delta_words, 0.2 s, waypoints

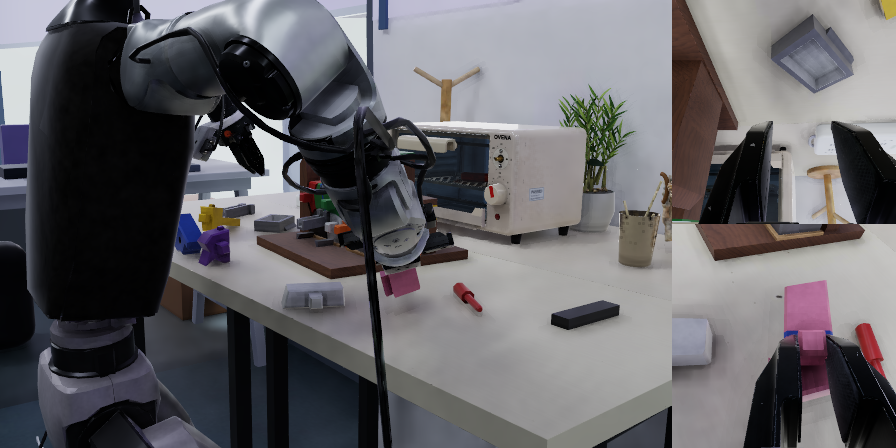R 68 172 728, 12 42 90, 97 -26 -1, 14. L -136 125 1159, 43 87 24, -49 0 87, 33. Camera 236, 0 19 98, 100 0 0

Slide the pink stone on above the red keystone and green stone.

R left 20 up 9 away 35 tipaway 2 ccw 4 tipright 11 close 14 L right 0 open 1
